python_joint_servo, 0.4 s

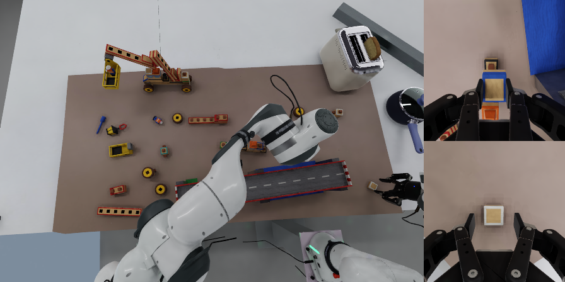R joints -15 -27 -33 -160 1 136 -97, 288 -616 46, 16 21 -97, 80 -59 0, 58. L joints -37 39 -27 -67 20 99 39, 477 -134 129, 2 8 -100, -99 14 -1, 31. Camera 324 140 934, 23 -2 -97, -5 -100 1
right.servo_j([-0.254, -0.478, -0.576, -2.801, 0.016, 2.367, -1.690])
right.gripper.move(0.058)
left.servo_j([-0.642, 0.687, -0.473, -1.166, 0.353, 1.723, 0.678])
left.gripper.move(0.031)

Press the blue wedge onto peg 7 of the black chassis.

left.servo_j([-0.752, 0.857, -0.409, -0.962, 0.439, 1.598, 0.668])
left.gripper.move(0.000)
